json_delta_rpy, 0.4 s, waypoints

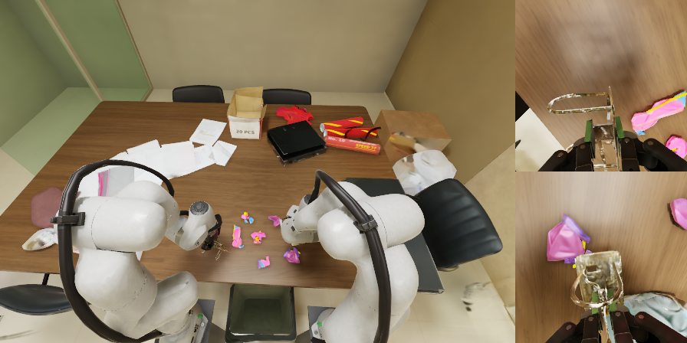R 382 -194 106, -1 -1 -100, 96 28 -1, 12. L 320 238 118, 0 0 -100, 93 -36 0, 27. Camera -91 -12 1187, 63 4 -77, 6 -100 -1

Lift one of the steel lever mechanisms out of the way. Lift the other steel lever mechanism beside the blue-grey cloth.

{"right": {"position": {"x": -47.8, "y": -142.8, "z": -16.4}, "rotation": {"roll": 0.4, "pitch": -0.2, "yaw": 9.0}, "grip": 0.00}, "left": {"position": {"x": 8.3, "y": 144.5, "z": -18.7}, "rotation": {"roll": -0.3, "pitch": 0.0, "yaw": -12.5}, "grip": 0.00}}
